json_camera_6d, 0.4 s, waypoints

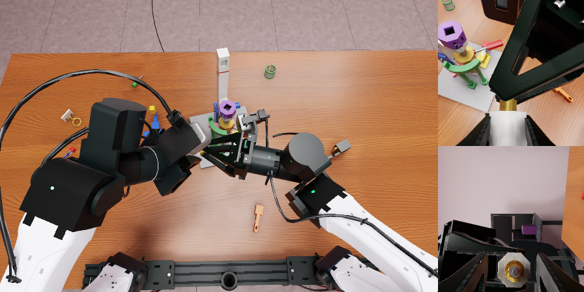R -25 8 513, -98 -19 7, -1 39 92, 35. L -52 21 505, 59 -7 80, 53 78 -32, 24. Camera 795, 1 -37 -93
{"right": {"position": [-0.025, 0.008, 0.513], "rotation": [0.205, -0.899, 0.387, -0.010, 0.394, 0.919], "gripper": 0.035}, "left": {"position": [-0.052, 0.021, 0.505], "rotation": [0.602, -0.620, -0.503, 0.534, 0.781, -0.323], "gripper": 0.024}}

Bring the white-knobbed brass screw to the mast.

{"right": {"position": [-0.026, 0.005, 0.515], "rotation": [0.214, -0.898, 0.384, -0.008, 0.392, 0.920], "gripper": 0.034}, "left": {"position": [-0.053, 0.022, 0.505], "rotation": [0.601, -0.617, -0.509, 0.530, 0.784, -0.325], "gripper": 0.000}}
